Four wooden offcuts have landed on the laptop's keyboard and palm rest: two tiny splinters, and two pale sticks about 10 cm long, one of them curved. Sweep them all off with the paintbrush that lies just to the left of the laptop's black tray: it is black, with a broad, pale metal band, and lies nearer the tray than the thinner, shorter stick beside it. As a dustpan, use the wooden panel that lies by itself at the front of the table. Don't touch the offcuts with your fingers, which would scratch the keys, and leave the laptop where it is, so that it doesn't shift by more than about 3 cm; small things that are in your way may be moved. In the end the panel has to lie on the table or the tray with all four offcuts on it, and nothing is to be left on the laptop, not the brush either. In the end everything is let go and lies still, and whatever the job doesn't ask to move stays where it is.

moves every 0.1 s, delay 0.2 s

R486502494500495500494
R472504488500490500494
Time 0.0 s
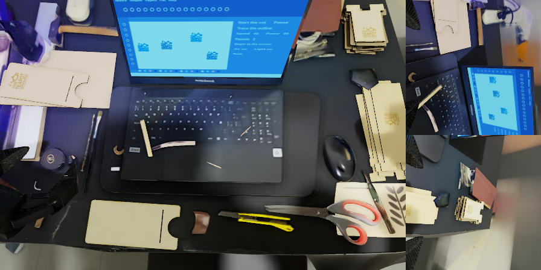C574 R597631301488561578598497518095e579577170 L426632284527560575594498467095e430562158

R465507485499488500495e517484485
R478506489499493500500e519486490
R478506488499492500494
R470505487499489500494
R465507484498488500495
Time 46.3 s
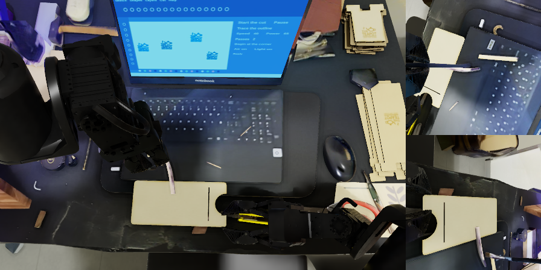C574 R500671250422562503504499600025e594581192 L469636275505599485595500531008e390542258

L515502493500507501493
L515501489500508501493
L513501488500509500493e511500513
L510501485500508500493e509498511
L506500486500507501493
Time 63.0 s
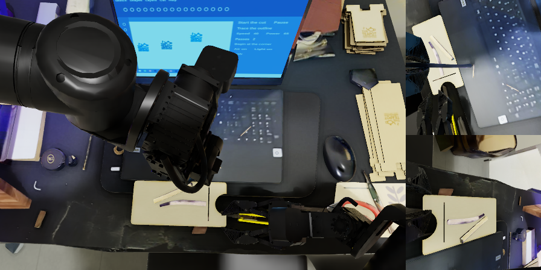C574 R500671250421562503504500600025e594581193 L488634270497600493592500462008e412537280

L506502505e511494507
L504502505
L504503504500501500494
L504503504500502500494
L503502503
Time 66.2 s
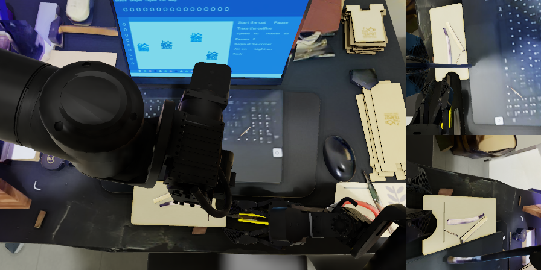C574 R500671250421562503504500600025e594581193 L493634264499600492599500488008e413540279

L521500522500481500500e517503507
L521499523501481500500
L522499524501480499500
L522500522500480499500
L521500524500480500500
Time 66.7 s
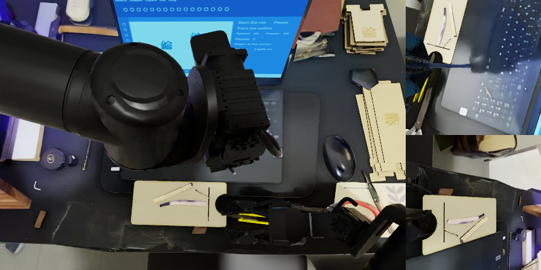C574 R500671250421562503504500600025e594581193 L504634275502600493597500524008e421544282

L521500523499481500500
L513500513499489500500
L510500512500490500500
L511500514500488500500
L512500515500488500500
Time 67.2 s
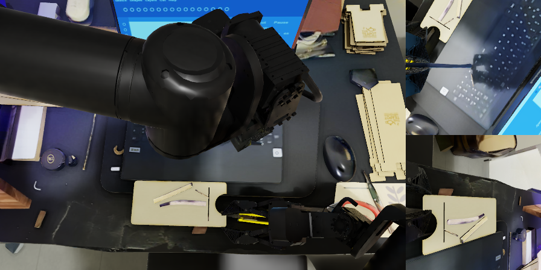C574 R500671250421562503504500600025e594581193 L513634286504600494586500552008e430548283

L507500509500493500500
L505502506499496500500
L505503507499497500500e505508497
L505503507500497500500e505508497
L505503505
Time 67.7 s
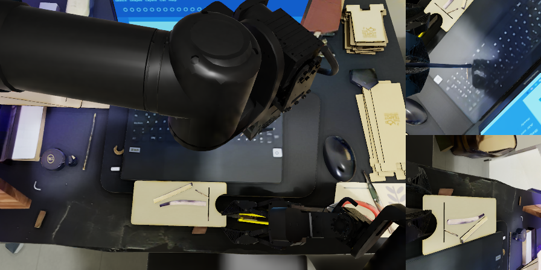C574 R500671250421562503504500600025e594581193 L517634291505600494578500563008e435550283

L504502505500498500500
L503502506500497500500
L504502505
L503502504500498500500
L502501502
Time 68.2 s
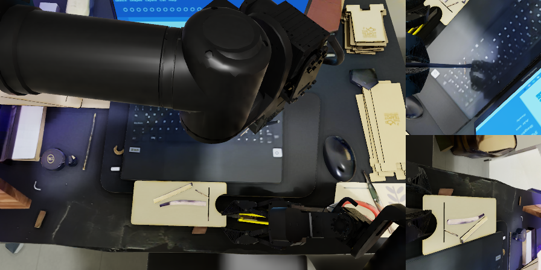C574 R500671250421562503504500600025e594581193 L519636294505600494575500566008e437552282

hold
hold
hold
R507500498 L501504500
R514501495500500501500 L502509499
R525501495 L503508496
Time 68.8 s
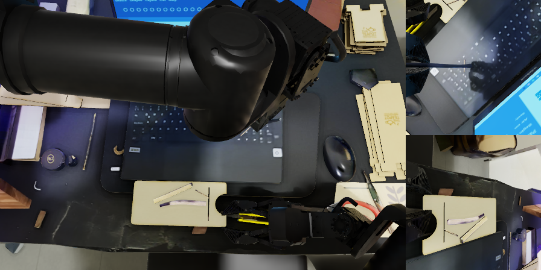C574 R500671250421562503503500600025e595580193 L520636295505600495574500567008e438552282

R533502497 L504506494
R538502499 L504503491500506500500
R539502498 L502502488500512500500
R527502498 L501501492500509500500
R527503498 L499501493500511500500
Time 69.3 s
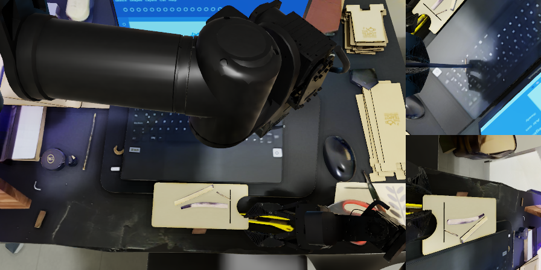C574 R514671249420560503504500600025e601576192 L522639292505600494578500563008e440554282

R531500498 L498500490501516500500
R527502499 L497500494501511501500
R527502499 L497500493500511501500e497499500
R531500498 L497500491500516500500e496497501
R528503499 L497501493500511500500
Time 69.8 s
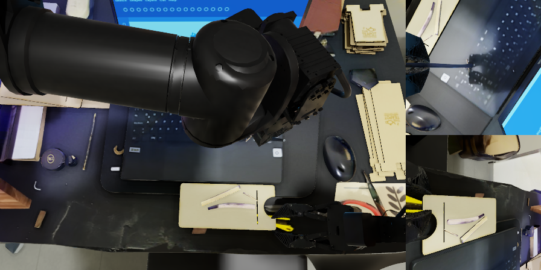C574 R527671248421561503503500600025e607572192 L523639288504600493589500545008e439551283

R527502499 L495501494501512501500
R531500498 L495500491501517500500
R525502500 L495500494500511500500
R516502502 L494500495500511501500
R513499502 L493501491501517501500
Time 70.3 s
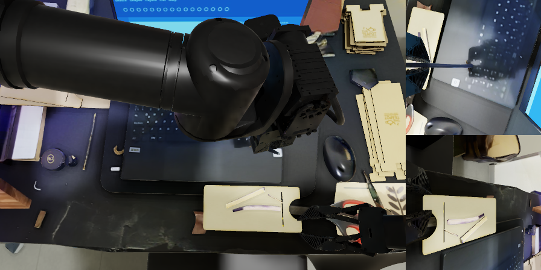C574 R541671247421561503503500600025e611569193 L522639283502600492598499521008e438549284

R515500503 L492501491501517500500
R513500505 L493500489500515500500
R507500504 L495500486500508501500
R503500503 L497500483
L498501480
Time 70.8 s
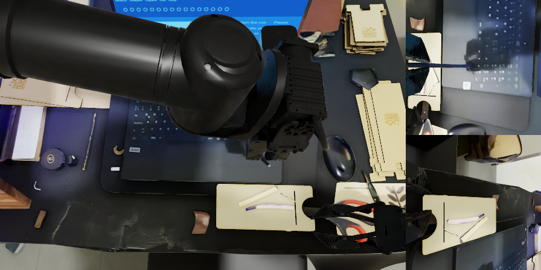C574 R547671248421561503503500600025e612568195 L519639278500600492600499496008e437547285

L497501479
L497501479
L497501479e501497501
L497501479e502496502
L497500481
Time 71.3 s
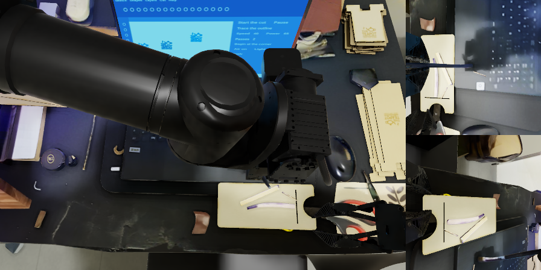C574 R548671248421561503504500600025e612568195 L518639269500600492600500495008e437548284

L498501480
L498501479
L498502478
L498503479e505500501
L496493489e501491504
